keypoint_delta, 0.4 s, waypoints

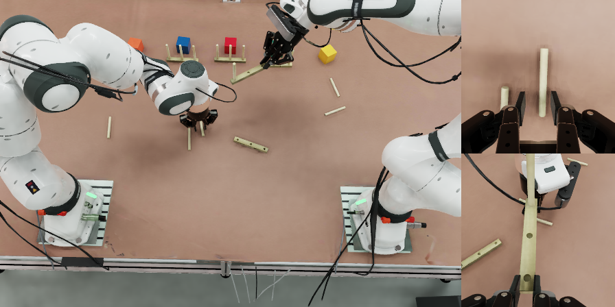R 132 926 740, -55 79 -29, -47 0 88, 17. L -97 1146 615, 0 100 -1, 98 0 19, 34. Camera 1169, 1 91 40, 100 -2 0

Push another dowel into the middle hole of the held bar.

R500500500492500515508500485 L505509504503501503494500502
